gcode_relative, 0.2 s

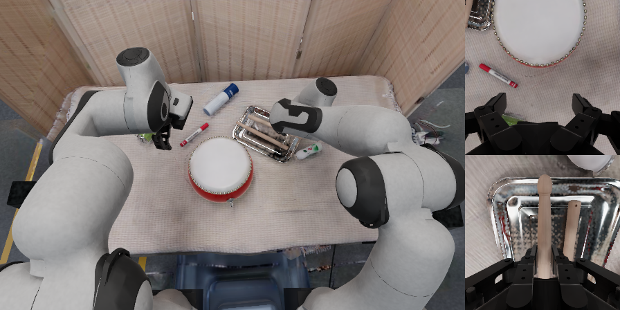R 638 -150 62, 13 25 -96, -87 48 1, 16. L 501 223 271, -2 -6 -100, -96 27 1, 85. Camera 71 39 1059, 42 0 -91, -1 -100 -1

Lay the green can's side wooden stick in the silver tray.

T1 G91 G1 X0.7 Y-1.0 Z-10.9 A-0.3 B0.1 C-0.4 S0.0
T2 G91 G1 X0.0 Y0.0 Z0.0 A0.0 B0.0 C0.0 S85.0
